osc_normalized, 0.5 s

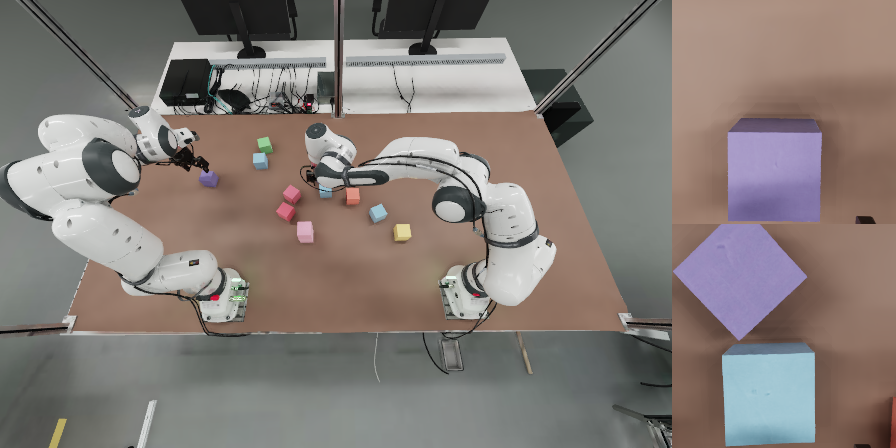R 443 78 116, 4 -2 -100, 6 -100 2, 85. L 522 689 113, 0 0 -100, -11 -99 0, 86. Camera -110 30 1031, 36 0 -93, -1 -100 0

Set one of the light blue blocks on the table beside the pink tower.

[0.055, -0.021, -0.020, -0.002, -0.002, 0.011, -1.00, 0.000, 0.000, 0.000, 0.000, 0.000, 0.000, -1.00]
